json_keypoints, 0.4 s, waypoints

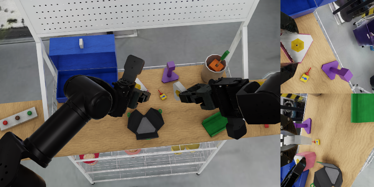R 545 -130 241, 49 36 -79, -46 88 12, 19. L 613 20 158, 51 -28 -81, -50 -86 -2, 58. Camera 146 60 1100, 43 -5 -90, -11 -99 0
{"right": {"points": [487.0, -173.3, 336.4, 554.2, -146.7, 238.7, 536.4, -112.7, 243.4]}, "left": {"points": [552.0, 52.6, 256.2, 593.5, -14.3, 157.6, 632.9, 53.4, 159.4]}}

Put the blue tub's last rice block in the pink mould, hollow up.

{"right": {"points": [487.0, -173.4, 336.4, 552.1, -142.8, 239.2, 538.5, -116.8, 242.8]}, "left": {"points": [551.9, 52.7, 256.2, 590.1, -20.2, 157.4, 636.3, 59.3, 159.5]}}
